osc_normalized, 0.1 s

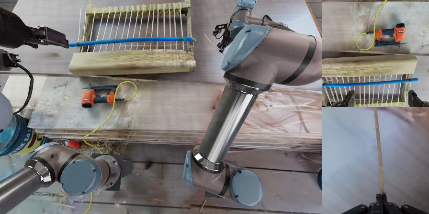R 756 -348 114, 0 0 -100, -61 79 0, 3. L 376 341 540, 50 0 -87, -1 100 0, 88. Camera 75 -2 866, 34 4 -94, 5 -100 -2

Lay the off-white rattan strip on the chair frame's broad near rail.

[-0.014, 0.007, 0.071, 0.000, 0.000, 0.000, 1.00, 0.000, 0.000, 0.000, 0.000, 0.000, 0.000, -1.00]
